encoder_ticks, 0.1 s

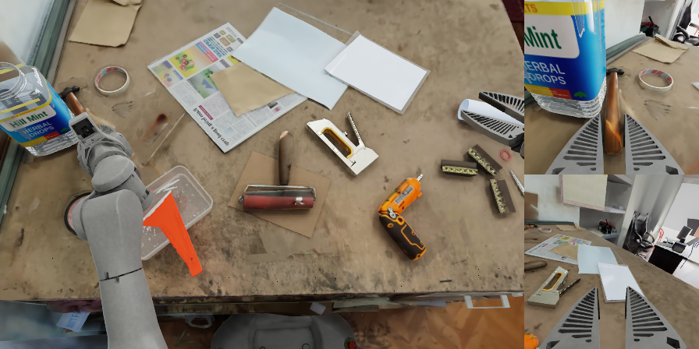R joints -56 -37 26 -105 7 -26 60, 602 -352 184, 76 49 -42, 61 -76 23, 46. L joints 38 6 -12 -96 -25 50 35, 660 482 22, 66 46 -59, 57 -82 0, 36. Camera 218 128 762, 40 -5 -92, -6 -100 3
1415,1631,2347,850,2130,1748,2730,46,2485,2118,1911,961,1769,2620,2442,36

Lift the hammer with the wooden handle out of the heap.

1415,1631,2347,850,2130,1748,2730,47,2480,2123,1917,981,1774,2607,2436,36
